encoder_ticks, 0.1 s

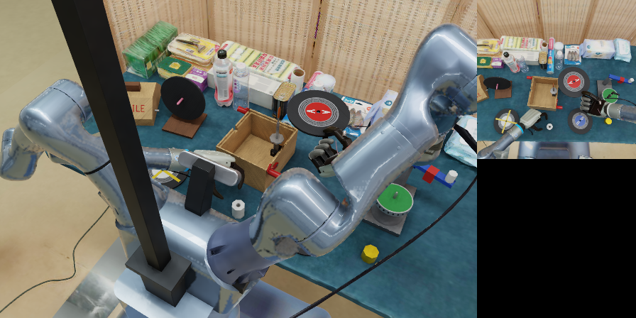R joints 84 -40 -20 -108 -130 27 -131, 394 -136 267, 82 57 7, 5 5 -100, 5, tips -14 100 106, -34 108 136, -40 79 99, -55 78 85, -68 79 71. L joints 2 -103 -37 -107 24 11 92, 260 51 66, -30 -64 -71, 91 -42 0, 52, tips -4 91 127, 12 130 149, 17 79 86, 33 80 75, 51 81 70. Camera -310 -278 963, 58 31 -76, 47 -88 0
3008,1593,1821,819,565,2356,562,5,-14,100,106,-34,108,136,-40,79,99,-55,78,85,-68,79,71,2069,880,1629,830,2323,2168,3092,52,-4,91,127,12,130,149,17,79,86,33,80,75,51,81,70

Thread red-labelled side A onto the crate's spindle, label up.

3175,1537,1774,879,488,2391,705,0,-14,100,106,-34,109,136,-40,79,98,-55,78,85,-68,79,71,2069,880,1629,830,2323,2168,3092,58,-4,91,127,12,129,148,17,79,86,33,80,75,51,81,70
